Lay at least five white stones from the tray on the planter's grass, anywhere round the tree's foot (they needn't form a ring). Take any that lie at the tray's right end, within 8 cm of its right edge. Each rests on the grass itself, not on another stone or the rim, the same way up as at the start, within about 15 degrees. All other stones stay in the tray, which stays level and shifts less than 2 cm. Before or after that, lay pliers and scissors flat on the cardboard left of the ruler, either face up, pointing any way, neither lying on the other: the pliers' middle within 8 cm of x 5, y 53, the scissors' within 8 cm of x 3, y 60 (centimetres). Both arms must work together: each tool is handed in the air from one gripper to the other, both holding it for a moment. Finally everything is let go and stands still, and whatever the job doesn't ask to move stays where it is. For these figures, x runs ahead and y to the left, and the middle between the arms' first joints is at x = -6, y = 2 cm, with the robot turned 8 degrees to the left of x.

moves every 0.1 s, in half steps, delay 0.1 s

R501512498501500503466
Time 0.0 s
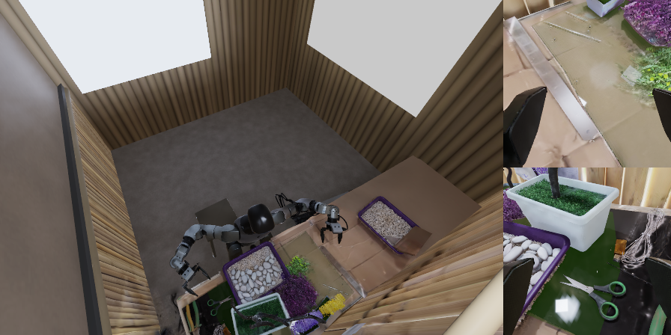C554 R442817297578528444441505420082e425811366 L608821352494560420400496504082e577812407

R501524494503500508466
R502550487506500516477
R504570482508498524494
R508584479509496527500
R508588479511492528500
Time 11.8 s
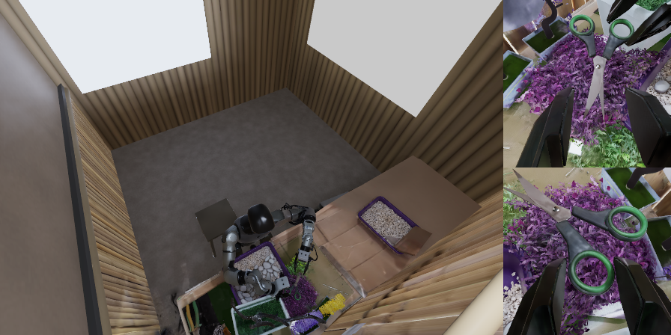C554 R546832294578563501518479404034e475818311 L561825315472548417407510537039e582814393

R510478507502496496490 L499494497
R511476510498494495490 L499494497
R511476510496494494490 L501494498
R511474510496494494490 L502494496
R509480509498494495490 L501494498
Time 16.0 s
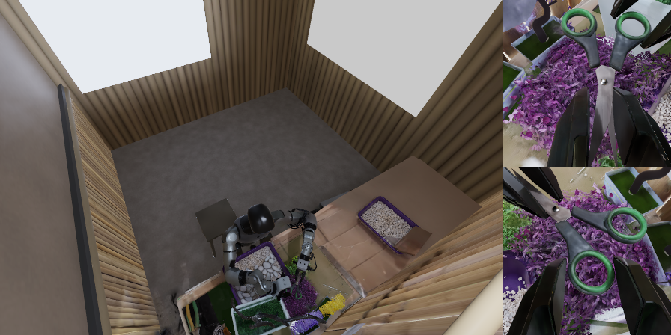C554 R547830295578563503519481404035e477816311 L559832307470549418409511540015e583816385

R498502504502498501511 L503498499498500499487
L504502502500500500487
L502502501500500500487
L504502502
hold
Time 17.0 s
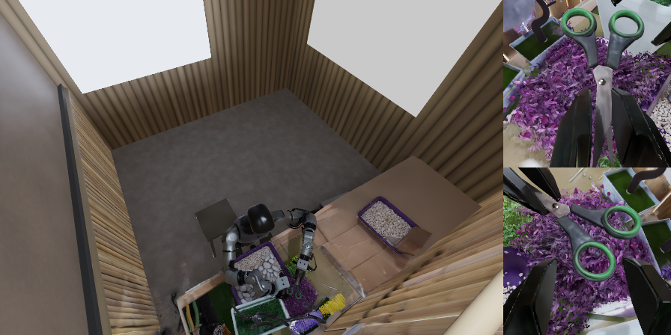C554 R545828295578563503519481404047e474815310 L560832307470548418409511540014e583816386

R450462489499510493500 L527502522496486507490
R439466484495514491500 L542500532495478511490
R433472478495516491500 L550492535489474513490
R427476476496520489500 L559488540489468513490
R426478477498520490500 L563486540488466512490
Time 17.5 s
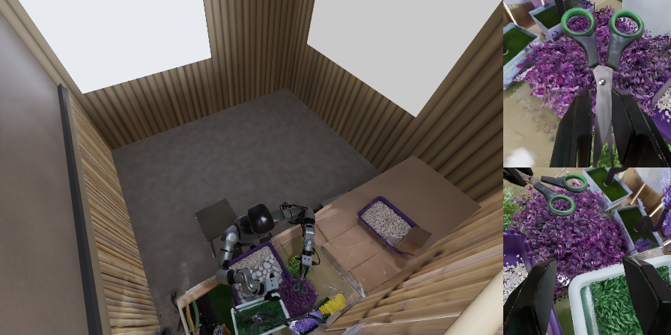C554 R532821290580559494509478403047e464814311 L568836314479548415403503525014e581818396

R424484478498522490500 L566490543491466509490
R424488478500522491500 L566498548494466508490
R451492487499516493500 L544498533496478505490
R451494487500516496500 L544502533498478504490
R440500486500520496500 L550508540500474504490
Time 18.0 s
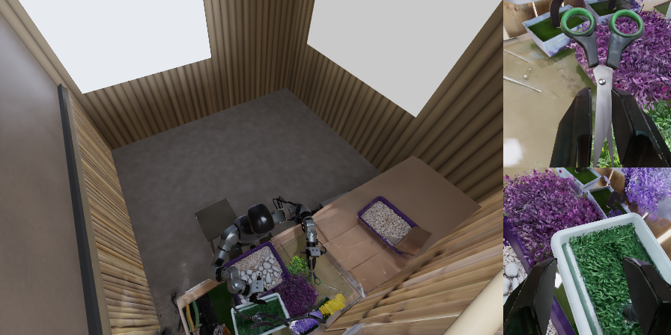C554 R517818286582554481494476403047e453817315 L581836323497543410400497502014e575824406

R449504486502518496500 L539510535502478505490
R447502490502518496500 L544510537502478505490
R437506487502520496500 L551514542504476506490
R447510490504516497500 L540514537504480506490
R447506490502518496500 L542512538505480504490
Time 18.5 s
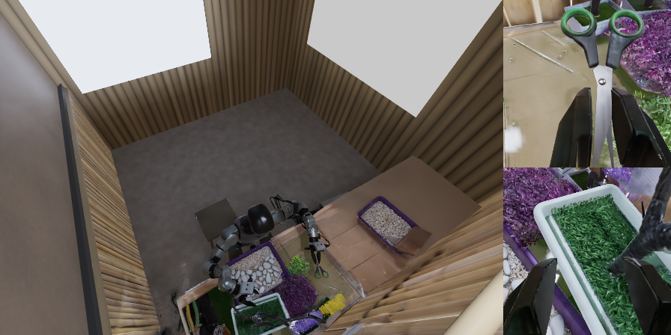C554 R504820284580553471479478405047e446820320 L591838331511543411402493484014e571826411

R441510489502520496500 L547514545505478504490
R451514492503516499500 L539516539505482504490
R447510490503518499500 L542516541505482503490
R439514488503522499500 L549518546505480503490
R447516490504518500500 L539518539505484503490
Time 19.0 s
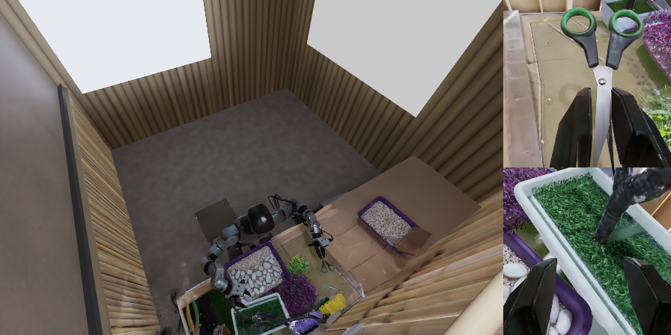C554 R494823282577552463467482407047e441823326 L600840338523545414405492471014e568826414

R445514489503520499500 L540516542505484503490
R436522489503524499500 L546516547505482503490
R445522489504520500500 L538516541505484503490
R444518491502520501500 L541516544505484503490
R436522489504522500500 L547518550505484503490
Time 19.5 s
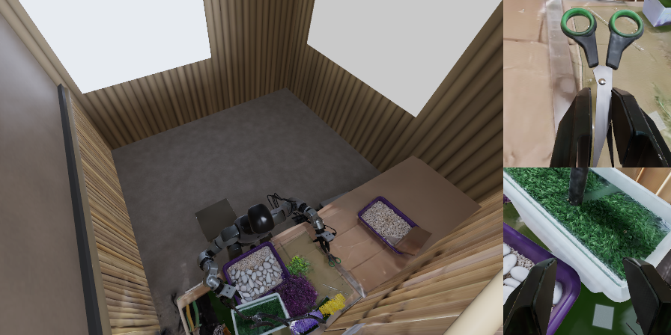C554 R483826281572552454454485412047e437826334 L609843347532548419409491459014e566825416

R446522492505520503500 L539516543505486503490
R444522491506520501500 L541516544506486501490
R436530493508524502500 L544518551506484501490
R445528493505520503500 L537516543506488501490
R444526493505522503500 L539516543506488501490
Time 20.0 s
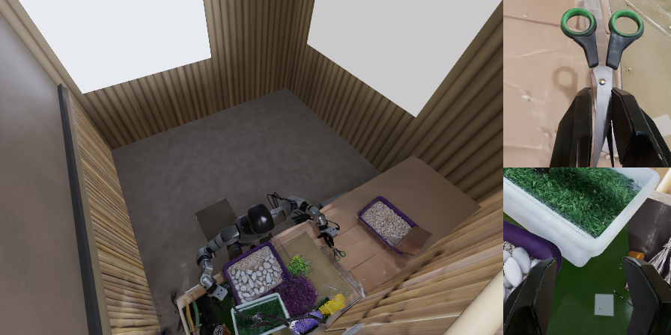C554 R471831280565553446442490419047e435827339 L618846356541551424414492449014e566824417

R435532493507524504500 L544518551506488501490
R444530495508520502500 L537516543506488501490
R443528494505520503500 L538518545508488502490
R436534495507524504500 L543520550508488502490
R445530498507520504500 L534518543506490501490
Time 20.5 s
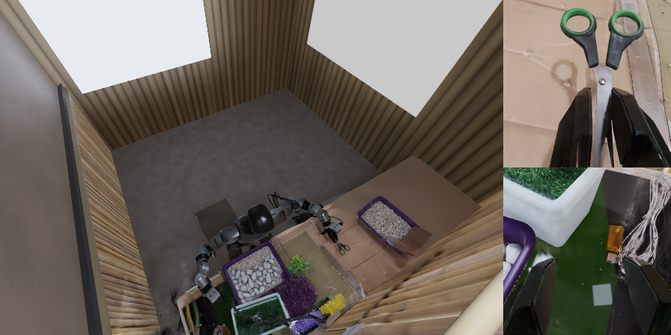C554 R461836278558555440431493428048e434829344 L627848364547553430419494442014e567823417

R444530497507522504500 L537520547506490501490
R435534497509524504500 L541522549506490501490
R445532500507520504500 L534520543508490502490
R441532498507520504500 L535520546508490502490
R434538499510524503500 L540522551509490500490
